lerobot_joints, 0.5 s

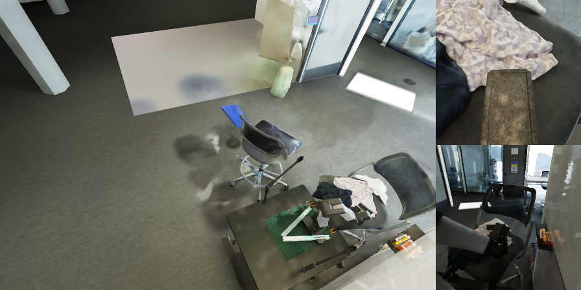R joints -23 75 30 4 -28 -24, 314 -64 82, 79 17 -59, 23 -97 2, 49. Camera -874 -213 1658, 26 59 -76, 91 -41 0
{"j1.pos": -22.7, "j2.pos": 75.4, "j3.pos": 29.7, "j4.pos": 4.0, "j5.pos": -27.6, "j6.pos": -24.3, "grip.pos": 66}

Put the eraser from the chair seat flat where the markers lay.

{"j1.pos": -25.9, "j2.pos": 72.9, "j3.pos": 35.2, "j4.pos": -2.6, "j5.pos": -25.7, "j6.pos": -24.2, "grip.pos": 48}
